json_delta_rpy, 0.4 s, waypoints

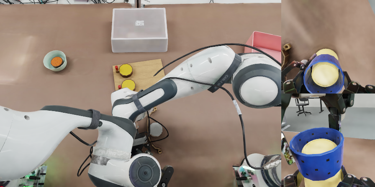R 7 0 29, -87 -23 -44, -26 97 0, 69. L 4 -4 94, 1 3 -100, -85 53 1, 73. Camera 19 -15 867, 37 1 -93, 0 -100 0

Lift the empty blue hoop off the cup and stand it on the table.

{"right": {"position": {"x": -0.8, "y": -0.4, "z": -0.3}, "rotation": {"roll": 0.0, "pitch": 0.0, "yaw": 0.1}, "grip": 0.79}, "left": {"position": {"x": -0.6, "y": 1.6, "z": 17.4}, "rotation": {"roll": -0.6, "pitch": 0.4, "yaw": -8.8}, "grip": 0.40}}
